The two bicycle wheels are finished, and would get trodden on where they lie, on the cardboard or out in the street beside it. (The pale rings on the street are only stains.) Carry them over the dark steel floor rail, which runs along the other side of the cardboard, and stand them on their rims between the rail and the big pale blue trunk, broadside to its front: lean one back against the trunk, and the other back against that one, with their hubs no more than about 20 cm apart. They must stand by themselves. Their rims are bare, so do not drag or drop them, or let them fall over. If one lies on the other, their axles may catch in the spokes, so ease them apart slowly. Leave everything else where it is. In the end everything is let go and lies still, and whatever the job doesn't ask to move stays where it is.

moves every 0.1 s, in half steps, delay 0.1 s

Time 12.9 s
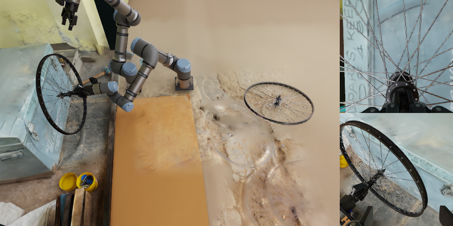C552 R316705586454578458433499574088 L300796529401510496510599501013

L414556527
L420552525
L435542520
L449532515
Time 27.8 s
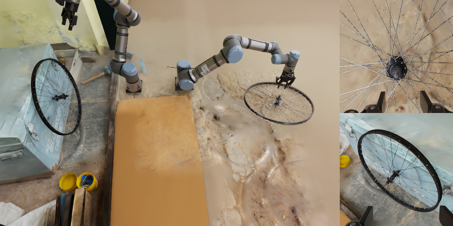C552 R316705586454578458433499574088 L705874590494598483402497519051

L502592460498500500492
L500604460498500500492
L498598466498500500486
L496590470500500500486
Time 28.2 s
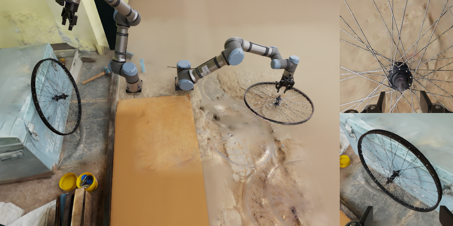C552 R316705586454578458433499574088 L706885586494598482402497519045

L495572478500500500491
L495554484500500500494
L497536488
L496522492
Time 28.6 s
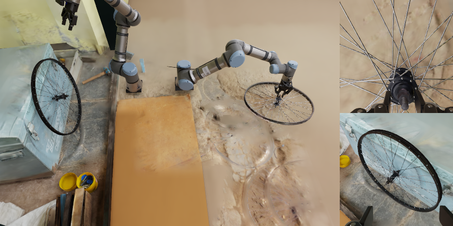C552 R316705586454578458433499574088 L705892584494598482402497518036

L496514494500500500464
L496508496500500500464
L498506496500500500464
L498504496
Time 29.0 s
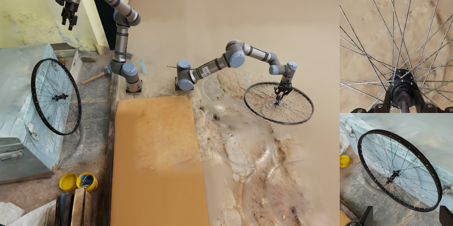C552 R316705586454578458433499574088 L705894584494598482402497518024

L498502496500500500476
L498502496500500500487
L498502498500500500487
L498502498500500500487
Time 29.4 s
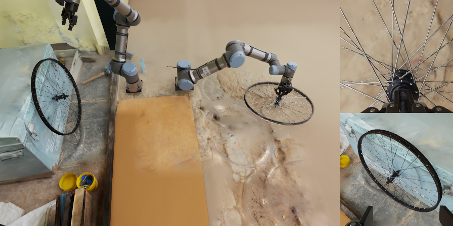C552 R316705586454578458433499574088 L705894584494598482402498518013

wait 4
L498492498
L496484498
L496458498
L498432498
L502406500
